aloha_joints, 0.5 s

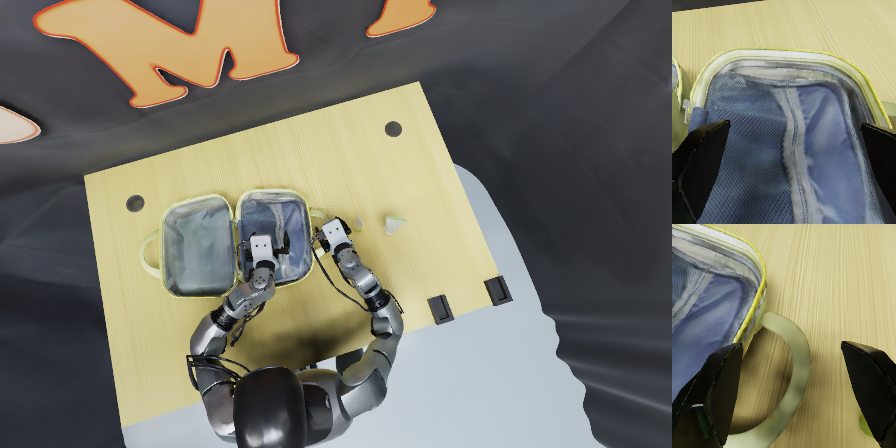R joints -42 -35 4 -6 45 57 -7, 402 -166 112, 83 18 -53, 21 -98 0, 59. L joints -76 31 -52 3 -90 31 58, 407 -3 155, 84 -20 -51, -23 -97 0, 81. Camera 193 -139 1057, 21 -5 -98, -26 -97 0
[-1.325, 0.542, -0.909, 0.059, -1.579, 0.536, 1.007, 0.99, -0.731, -0.615, 0.066, -0.097, 0.794, 0.988, -0.126, 0.72]

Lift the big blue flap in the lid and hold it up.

[-1.405, 0.438, -1.101, 0.042, -1.723, 0.400, 1.269, 1.00, -0.732, -0.615, 0.066, -0.097, 0.794, 0.988, -0.126, 0.74]
